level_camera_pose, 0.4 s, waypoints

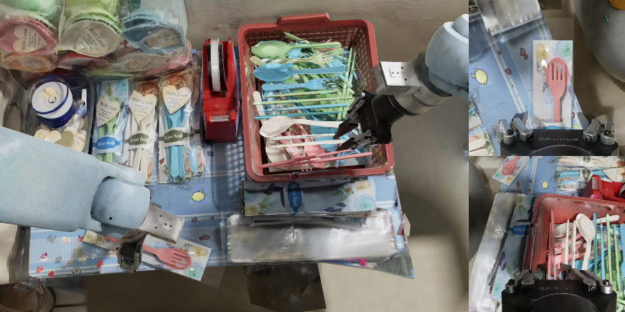R 182 948 370, -41 91 -7, -17 0 99, 22. L -161 1054 214, 0 100 0, -33 0 -95, 78. Camera 1078, 0 94 34, 100 0 0
R546737343459591493483500599022 L460764304500600500467500405078

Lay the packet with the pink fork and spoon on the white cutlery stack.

R541743342459591493483500599022 L460766304500600500468500405047
